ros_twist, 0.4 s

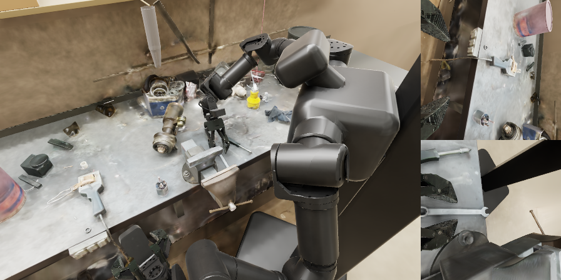R 328 -92 26, -49 42 -77, 65 76 1, 33. L 378 443 137, 75 -31 -59, -38 -93 1, 95. Camera 56 591 826, 31 -65 -70, -90 -43 -1

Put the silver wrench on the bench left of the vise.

right_twist: {linear: {x: -0.014, y: 0.009, z: -0.032}, angular: {x: 0.00, y: 0.02, z: 0.00}}
right_gripper: {position: 0.024}
left_twist: {linear: {x: 0.000, y: 0.000, z: 0.000}, angular: {x: 0.00, y: 0.00, z: 0.00}}
left_gripper: {position: 0.095}
